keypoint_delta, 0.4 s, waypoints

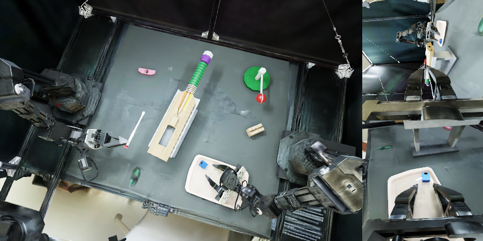R 112 910 37, -68 51 53, 60 -3 80, 40. L -190 793 131, 99 1 -17, -1 100 2, 4. Camera 936, 0 97 25, 100 0 0

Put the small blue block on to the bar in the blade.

R489505512504501504501505495 L500500501500496499500505499
